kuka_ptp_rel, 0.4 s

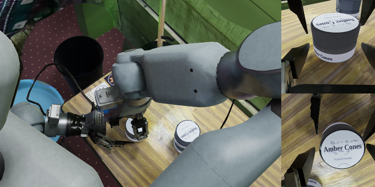R joints -128 -77 75 115 38 -27 -39, 313 -30 45, 0 -1 -100, 65 76 0, 79. L joints 95 -65 -15 -115 -3 -1 30, 306 -20 17, 55 -79 -27, -82 -57 0, 79. Camera 22 -237 960, 37 25 -89, 55 -83 0

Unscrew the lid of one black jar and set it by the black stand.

R: PTP_REL {A1 -0.01, A2 0.02, A3 0.05, A4 0.00, A5 -0.06, A6 -0.04, A7 -0.05}
R: GRIP(78.3)
L: PTP_REL {A1 -1.40, A2 -0.94, A3 1.04, A4 0.84, A5 0.69, A6 0.62, A7 -0.22}
L: GRIP(78.5)
